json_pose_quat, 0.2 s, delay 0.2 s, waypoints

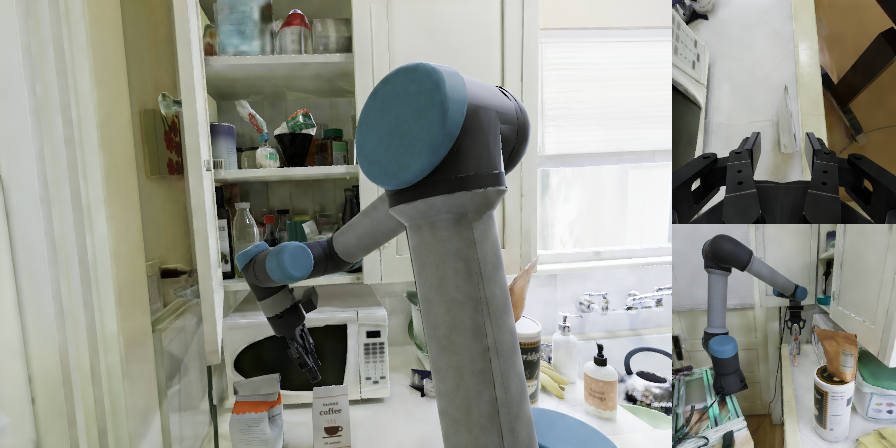R 445 113 197, -21 -36 -91, -87 50 0, 40. Camera -184 412 575, 86 -51 -8, -51 -86 -4
{"arm": {"position": [0.445, 0.113, 0.197], "rotation": [0.185, 0.490, -0.845, 0.108], "gripper": 0.040}}

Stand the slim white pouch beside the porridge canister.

{"arm": {"position": [0.426, 0.101, 0.160], "rotation": [0.178, 0.554, -0.804, 0.122]}}
